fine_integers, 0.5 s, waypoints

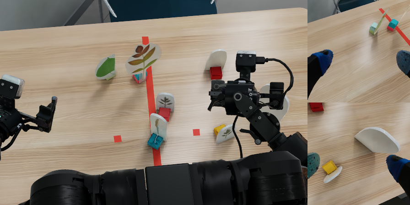R 311 -249 172, 45 -36 -82, -27 -93 26, 92. L 342 260 219, 78 -41 -47, -46 -89 0, 92. Camera -154 39 1120, 44 -5 -90, -11 -99 0
31058,-24915,17239,27049,-2889,7247,9194,34233,25995,21926,24319,-5954,14603,9240

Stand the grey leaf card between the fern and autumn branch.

29624,-30381,17943,25097,-11407,7948,9240,34226,25999,21925,24319,-5972,14592,9240
